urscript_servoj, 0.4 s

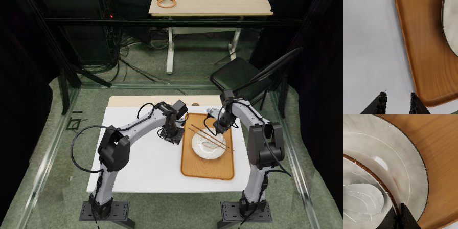R joints 9 112 86 -62 -11 -35, 364 -222 80, 0 19 -98, 69 -71 -14, 5. L joints -42 123 105 -68 12 -22, 295 -7 98, -9 -20 -98, -35 -91 22, 24. Camera -142 -13 979, 56 3 -83, 1 -100 -3
servoj([0.1526, 1.9554, 1.4966, -1.0793, -0.1864, -0.6180]) # right
rq_move(241) # right
servoj([-0.7401, 2.1392, 1.8413, -1.1918, 0.2062, -0.3907]) # left
rq_move(189) # left

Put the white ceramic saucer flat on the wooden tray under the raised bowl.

servoj([0.1645, 1.9533, 1.4396, -1.0163, -0.1967, -0.5995]) # right
rq_move(255) # right
servoj([-0.6944, 2.0641, 1.7595, -1.1157, 0.2685, -0.5269]) # left
rq_move(190) # left
